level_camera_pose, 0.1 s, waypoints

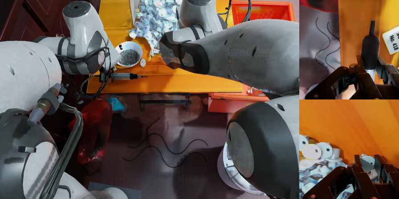R 73 772 514, -4 99 16, -58 11 -81, 29. L -213 759 424, 1 100 0, 5 0 100, 28. Camera 810, -8 92 39, 100 9 0
R518693379496599516442511419029 L447690356501600500505500600028

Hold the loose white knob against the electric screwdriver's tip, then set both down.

R524682372470594518459504409000 L454680356500600500504500600000
